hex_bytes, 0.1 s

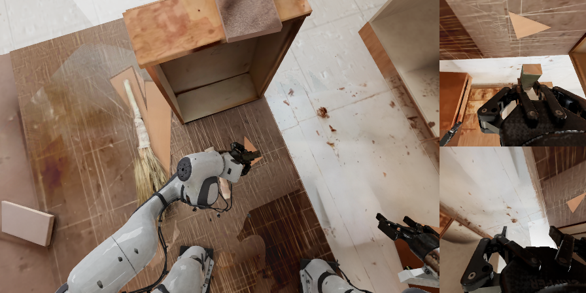R 586 697 -116, 6 88 47, -99 1 10, 87. L 125 804 105, 67 72 21, -30 0 95, 29. Camera 1095, 0 98 18, 100 0 0

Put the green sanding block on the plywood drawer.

80080080080080080000E7A688A6F078C7FE786FE3
